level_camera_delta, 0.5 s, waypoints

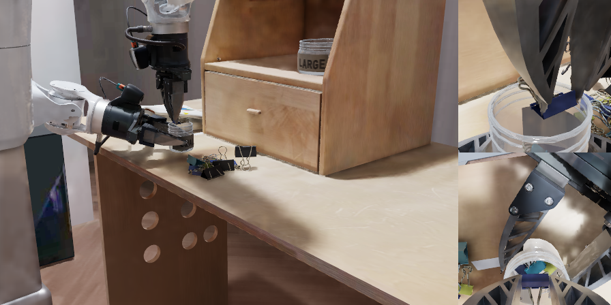R -114 239 1027, 0 100 0, -49 0 87, 17. L -103 288 1035, 96 26 -9, -9 0 -100, 50. Camera 323, 0 29 96, 100 1 0

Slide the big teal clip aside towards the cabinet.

R526504454500504500528 L500500500500500500459
